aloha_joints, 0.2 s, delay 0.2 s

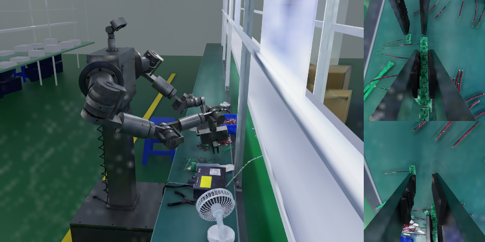R joints 150 -103 -96 -33 2 83 112, 536 33 37, 13 27 -95, -98 -14 -17, 19. L joints 41 70 -22 -87 -43 66 7, 512 86 50, 24 -51 -83, -97 -17 -18, 7. Camera 513 -1777 891, -10 93 -34, 99 10 0
[0.714, 1.222, -0.390, -1.517, -0.759, 1.153, 0.123, 0.08, 2.618, -1.802, -1.682, -0.572, 0.040, 1.445, 1.954, 0.19]

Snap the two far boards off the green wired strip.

[0.714, 1.222, -0.390, -1.517, -0.759, 1.153, 0.123, 0.00, 2.630, -1.837, -1.718, -0.593, 0.000, 1.506, 1.975, 0.19]
